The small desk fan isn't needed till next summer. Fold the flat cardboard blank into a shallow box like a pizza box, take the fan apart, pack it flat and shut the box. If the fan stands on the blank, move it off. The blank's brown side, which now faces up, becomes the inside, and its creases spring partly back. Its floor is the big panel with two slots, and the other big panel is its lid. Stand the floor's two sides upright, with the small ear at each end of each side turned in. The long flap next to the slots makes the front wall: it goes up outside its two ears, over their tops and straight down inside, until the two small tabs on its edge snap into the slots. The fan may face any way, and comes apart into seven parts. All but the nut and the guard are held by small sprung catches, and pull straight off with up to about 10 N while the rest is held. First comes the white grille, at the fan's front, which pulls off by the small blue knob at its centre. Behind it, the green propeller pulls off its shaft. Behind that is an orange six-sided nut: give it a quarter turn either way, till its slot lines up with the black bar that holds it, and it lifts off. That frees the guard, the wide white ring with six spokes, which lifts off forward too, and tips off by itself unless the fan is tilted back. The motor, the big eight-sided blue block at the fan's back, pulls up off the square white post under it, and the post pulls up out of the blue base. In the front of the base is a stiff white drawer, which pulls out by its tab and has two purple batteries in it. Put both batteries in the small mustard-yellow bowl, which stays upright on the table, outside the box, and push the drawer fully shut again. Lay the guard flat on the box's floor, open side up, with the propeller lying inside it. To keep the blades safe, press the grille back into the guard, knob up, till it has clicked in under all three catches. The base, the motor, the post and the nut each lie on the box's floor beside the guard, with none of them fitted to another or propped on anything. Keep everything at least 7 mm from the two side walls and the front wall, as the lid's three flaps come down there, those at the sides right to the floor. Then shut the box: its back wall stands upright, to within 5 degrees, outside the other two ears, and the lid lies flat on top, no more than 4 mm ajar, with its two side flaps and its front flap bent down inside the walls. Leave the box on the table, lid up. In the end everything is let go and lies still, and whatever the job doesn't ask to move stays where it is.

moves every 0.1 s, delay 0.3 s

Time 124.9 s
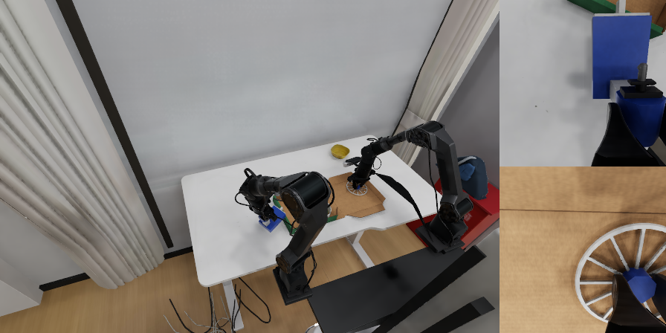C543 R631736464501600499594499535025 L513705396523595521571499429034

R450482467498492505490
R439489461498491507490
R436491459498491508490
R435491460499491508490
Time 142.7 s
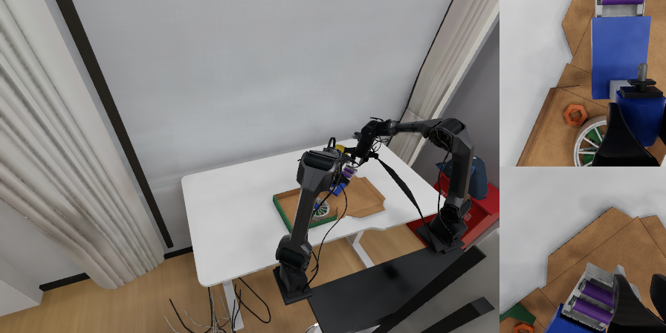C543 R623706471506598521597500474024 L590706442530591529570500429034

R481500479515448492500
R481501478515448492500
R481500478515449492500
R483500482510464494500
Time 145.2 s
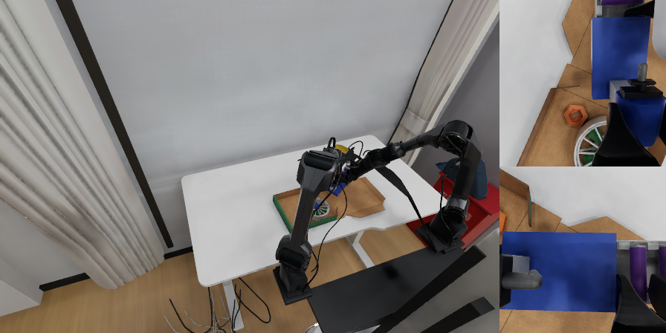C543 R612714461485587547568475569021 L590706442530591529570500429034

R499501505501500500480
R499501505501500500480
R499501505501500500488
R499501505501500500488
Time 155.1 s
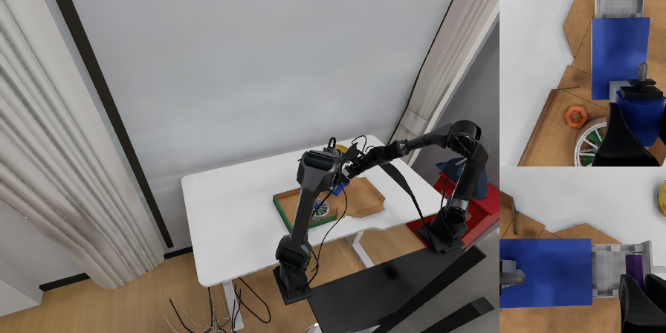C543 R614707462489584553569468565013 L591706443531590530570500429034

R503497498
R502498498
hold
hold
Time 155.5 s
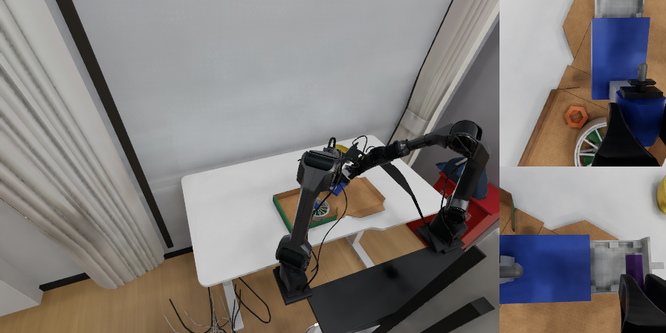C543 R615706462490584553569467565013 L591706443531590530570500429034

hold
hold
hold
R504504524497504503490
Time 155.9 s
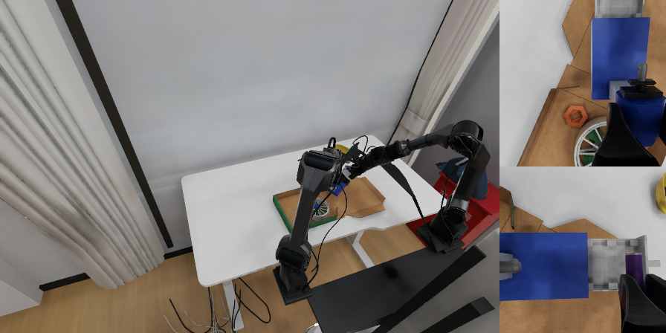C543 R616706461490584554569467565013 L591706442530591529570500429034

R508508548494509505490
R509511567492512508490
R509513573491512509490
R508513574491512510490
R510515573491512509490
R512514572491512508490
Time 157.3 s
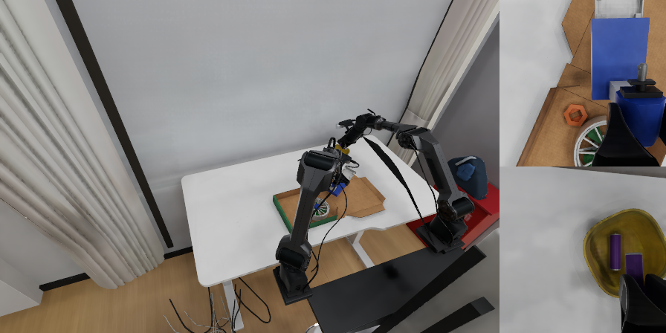C543 R625719521489594533593498537013 L590706442530591529570500429034

R501519508
R502508506501501501509
R501501507
R501498508
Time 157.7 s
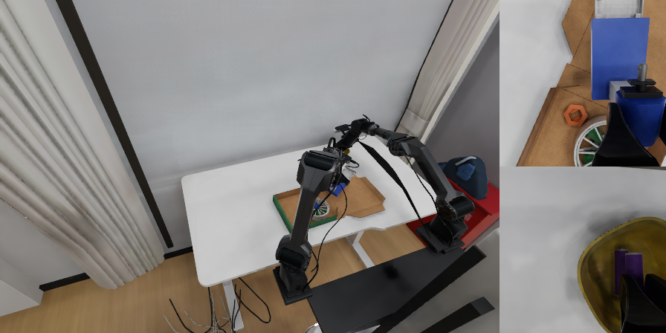C543 R624731525489595530593499536013 L590706442530591529570500429034

R501498507
R502499506
R502500504501500500514
R502500503501500500508
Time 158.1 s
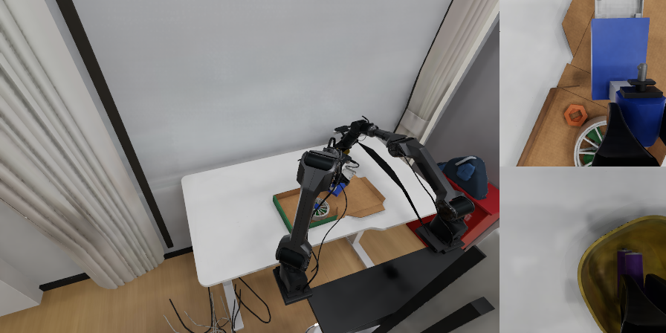C543 R624732526488595530593500536013 L590706442530591529570500429034

R502499502
hold
hold
hold
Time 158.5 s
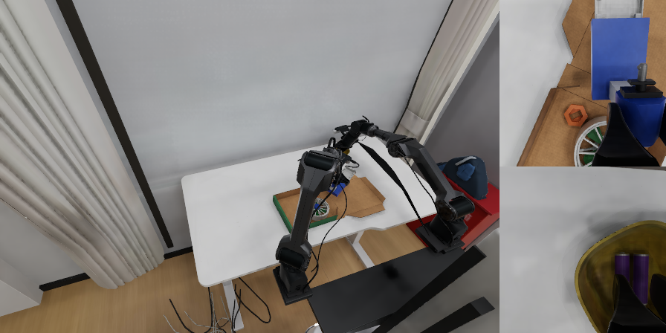C543 R625732526488594531593500536023 L590706442530591529570500429034

hold
R501490497
R502480493
R503467488
R503458487
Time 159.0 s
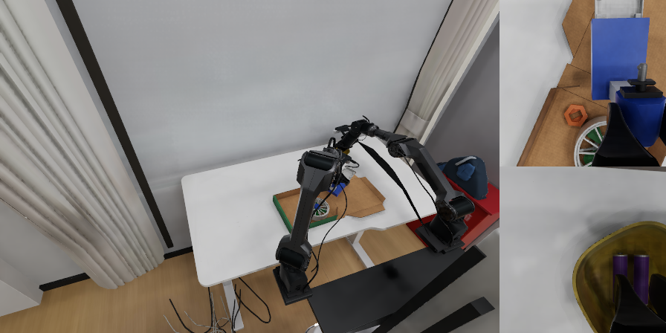C543 R625732526488594531593500536022 L590706442530591529570500429034

R502464471503493500495
R500473456504486500495
R497482443506480500492
R494485438506477501494
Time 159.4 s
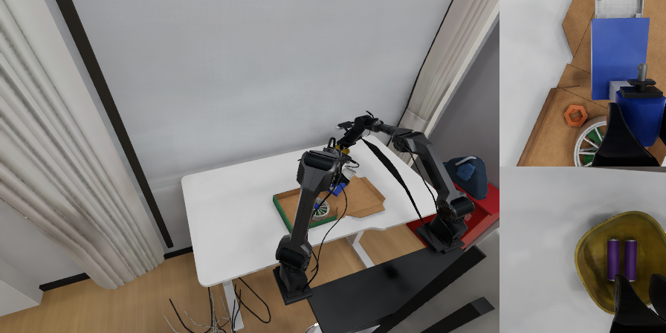C543 R626722522488594531593499537021 L590706442530591529570500429034

R492486436507476501494
R492486435507476501500
R492486435507476500491
R493486435507476500494
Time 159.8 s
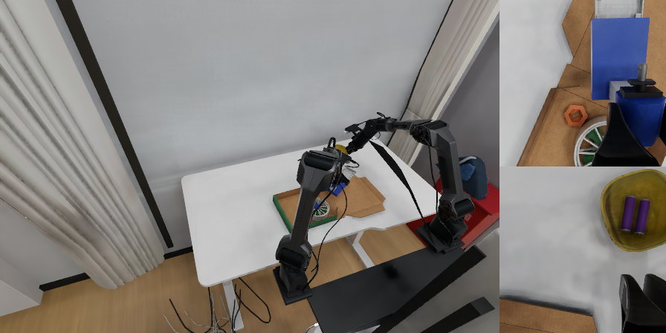C543 R628716503482593532584498555011 L590706442530591529570500429034

R494490458505484500500
R495494480503492501500
R496497495
R497499498
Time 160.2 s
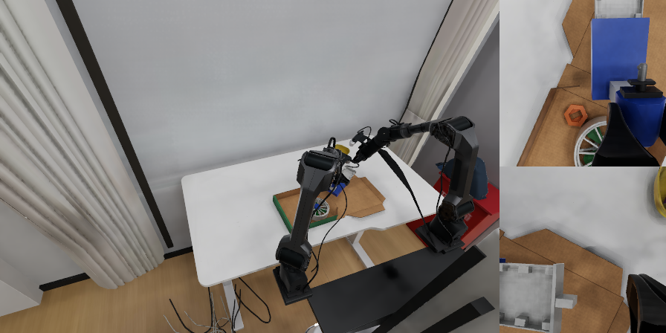C543 R627711482473591532566494575000 L590706442530591529570500429034

R498500498
R498500498
R498500498
R498499499
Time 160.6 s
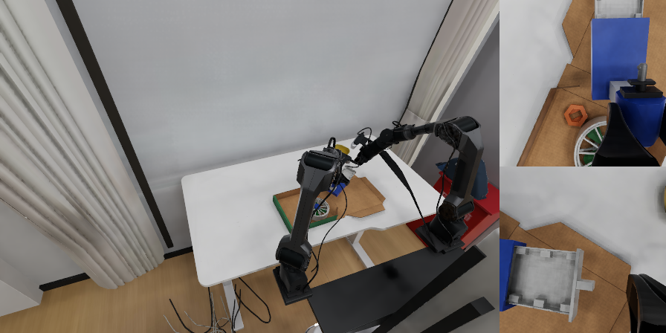C543 R626710479471590532563493577000 L590706442530591529570500429034

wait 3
R495504494
R489509488
R485510484
R484509483
R484509484
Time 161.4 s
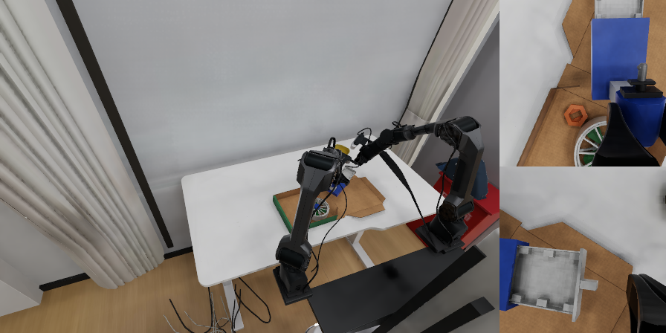C543 R625710478470590532563493577000 L590706442530591529570500429034

R484508484
R482509482
R482510479
R483511480498499498500
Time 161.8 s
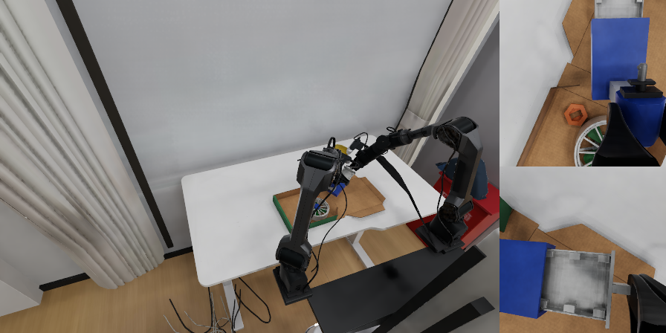C543 R620713473470590533564493576000 L590706442530591529570500429034

R485511481498498498500
R489512482498498498500
R491512484498498498500
R493512484497498497500
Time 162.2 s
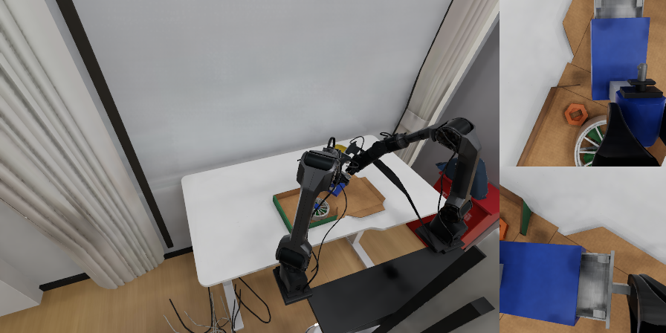C543 R614714468470589533564493576000 L590706442530591529570499429034

R494512484497497497500
R494512484497497497500
R494513482496497497500
R495512484497497497500 L501498502
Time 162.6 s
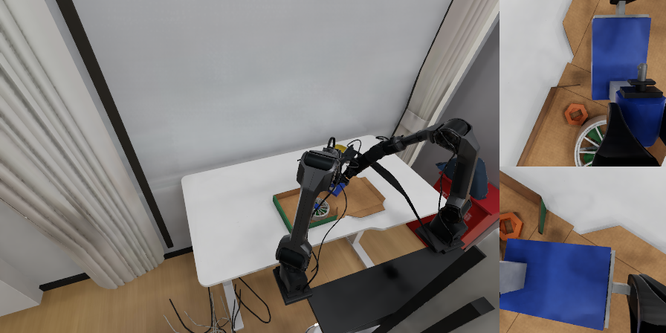C543 R611716464470590532563493577000 L590707442530591529570499429034

R496510487497497497500 L502497504
R496508489498497498500 L503496505
R497507489498497498500 L503496505503500499490
R497508489498497498500 L502496505
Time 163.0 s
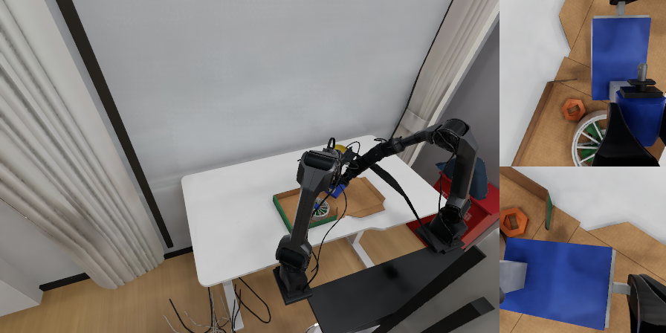C543 R610717462471591531563494577000 L589707441529592527570499428034

R497508489498497498500 L502496505
R497507489498497498500 L502496505
R496507489498497498500 L502497505
R497507489498497498500 L502497505
R497507490498498498500 L503496505
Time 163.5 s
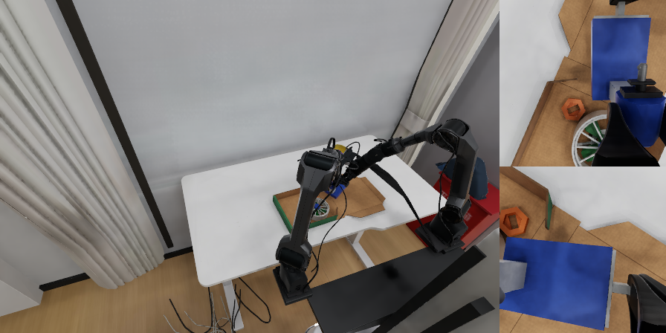C543 R610718462471590531563493577000 L589708441529592527570499428034

R497506491498498498500 L503496505
R497506491498498498500 L503496505
R497506491498497498500 L503496505
R497506491498498498500 L503496505
R503501500 L503496505
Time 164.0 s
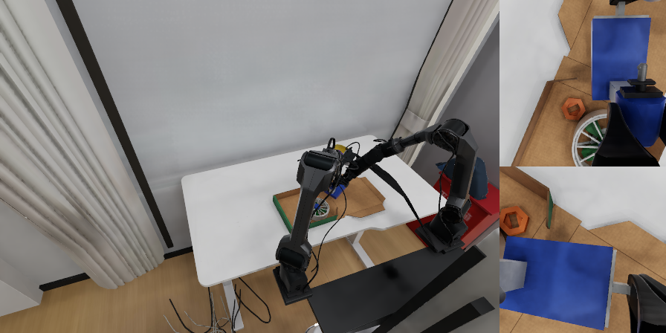C543 R610718462471591531563493578000 L589708440529592526569499428034

R510496508499499500500 L503496505
R520482519 L499489501
R527468527499501500500 L494484496
R531457530 L485477486
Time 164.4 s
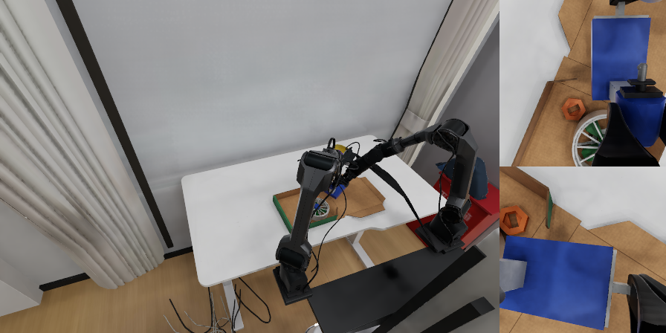C543 R610718462471590531562493578000 L590708441529592527569499428034

R531451531 L478477475495500502490
R518460518494512505514 L477490469486488497490
R505472503488522510507 L478503467477476491490
R493484489482530513505 L482514468471466486490
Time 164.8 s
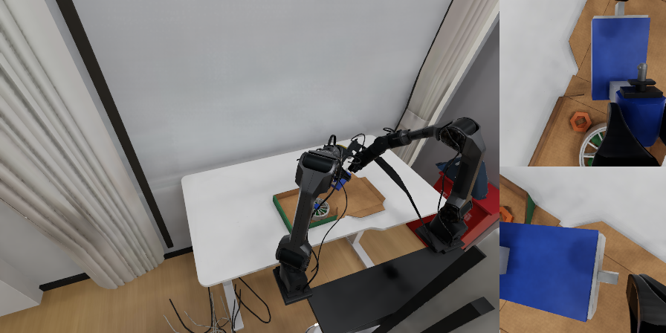C543 R617708469471591530562494578000 L591698444533587537570503429034

R487489483480534514500 L486518469468462484490
R484490480480535513506 L488518470468461483490
R482489478480534512506 L490516470468461483490
R482489478479534511508 L491515471468461483490
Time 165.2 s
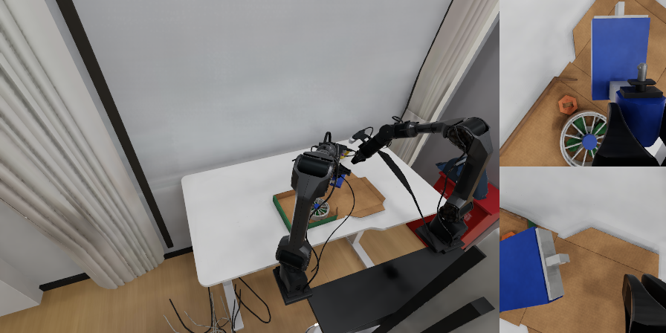C543 R618700469469592525577509563007 L587693440536587535585485450034

R483489477479534510505 L492514471467462483490
R483488476478535509507 L493514471467462483490
R484488476478535508505 L493513471466462483490
R485488475477534507507 L494512471466463483490
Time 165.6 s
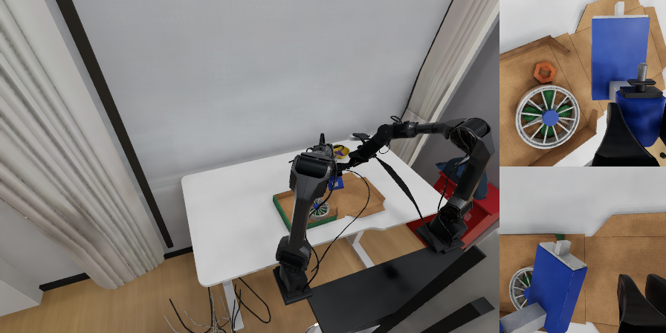C543 R612698461466592517592530525016 L586694437541586531591458498034

R485488474477534506505 L495511471466463482490
R486488473477534505507 L496511472465464482490
R486487473476534504505 L497510472465464482490
R487487472476534503507 L497509472465465482490
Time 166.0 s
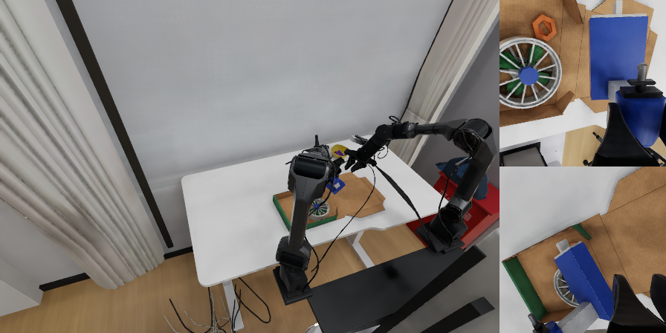C543 R607696452463593508591537481025 L585694434546584529570446547034

R488487471475533502505 L498508472464465481490
R488487470475533501507 L499507473464466481490
R489487470475533499505 L500507473464466480490
R490486470474533498507 L501506474463467480490
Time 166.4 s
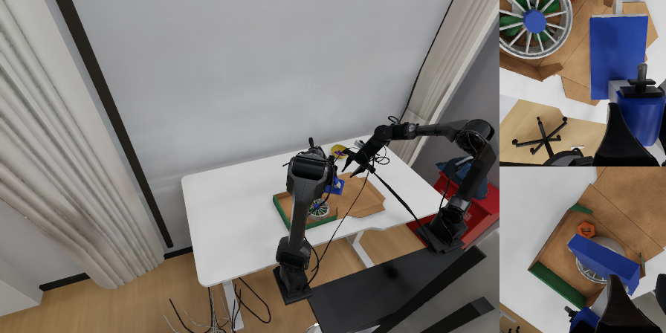C543 R601693442461592499574531441034 L585693432551582528529453584034

R491486469474532497505 L501505474463467479490
R494489480482522498500 L501506476472479485490
R497492491490512499500 L502507476480492491490
R500494499497504500500 L503508477487501495490
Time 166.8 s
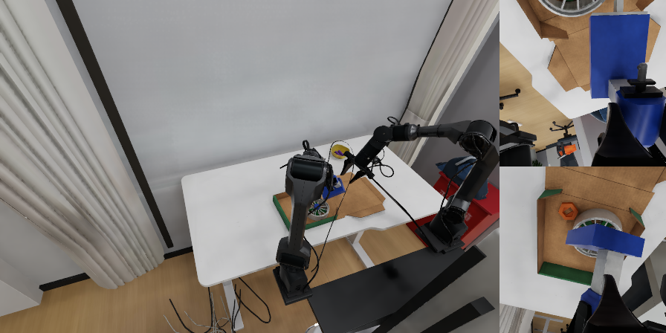C543 R597690432460591488548510413043 L584692432555578529481478596034

R501495502 L503508476489503497490
R501495502 L504508477489504497490
R501496502 L504508477489504497490
R501497502 L503507479491504497490
